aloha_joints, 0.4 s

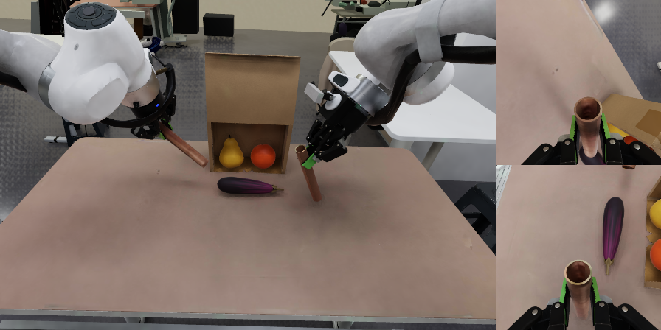R joints -9 -3 27 -123 42 116 -101, 468 -123 162, -16 57 -81, 98 18 -6, 27. L joints -21 -14 3 -140 17 155 -87, 545 240 182, 50 -4 -86, 73 -52 45, 27. Camera -64 33 559, 78 -2 -62, 1 -100 4
[-0.367, -0.253, 0.051, -2.444, 0.301, 2.710, -1.521, 0.31, -0.163, -0.044, 0.463, -2.153, 0.726, 2.026, -1.761, 0.31]

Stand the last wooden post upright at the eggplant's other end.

[-0.290, -0.330, -0.109, -2.530, 0.626, 2.771, -1.630, 0.01, -0.169, -0.016, 0.419, -2.199, 1.008, 1.928, -2.031, 0.00]
